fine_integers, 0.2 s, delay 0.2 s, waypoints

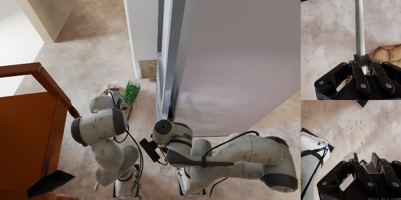R 107 -6 290, 7 2 -100, 80 60 6, 38. L 327 310 84, -41 9 -91, 26 96 -3, 21. Camera -176 39 1238, 54 0 -84, -3 -100 -2
10655,-623,28992,13789,27620,686,3771,32718,30982,8382,-3696,-26800,-439,2140

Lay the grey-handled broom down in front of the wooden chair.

10600,-576,28975,13787,27636,695,3788,30893,29407,7641,-3305,-26906,-147,3
